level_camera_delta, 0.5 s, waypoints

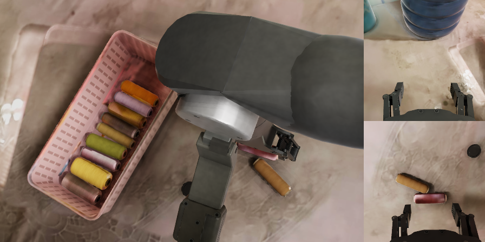R -41 645 123, 0 100 0, -94 0 35, 64. L -587 452 197, 45 60 67, 84 -1 -55, 72. Camera 692, -19 95 23, 98 20 0

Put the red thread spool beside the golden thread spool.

R501527499500500500501 L500500500500500500501
